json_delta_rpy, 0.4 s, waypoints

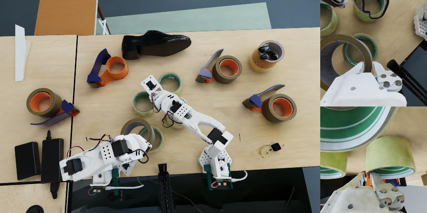R 221 29 53, 53 48 -70, -64 77 5, 3. L 42 36 118, 10 -35 -93, -68 -71 19, 7. Camera 6 14 696, 26 -3 -96, -5 -100 2

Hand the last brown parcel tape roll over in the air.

{"right": {"position": {"x": -0.7, "y": 1.2, "z": -0.8}, "rotation": {"roll": 0.3, "pitch": -0.3, "yaw": 0.2}, "grip": 0.00}, "left": {"position": {"x": 0.1, "y": -0.4, "z": 0.8}, "rotation": {"roll": -0.3, "pitch": -0.1, "yaw": 0.0}, "grip": 0.00}}
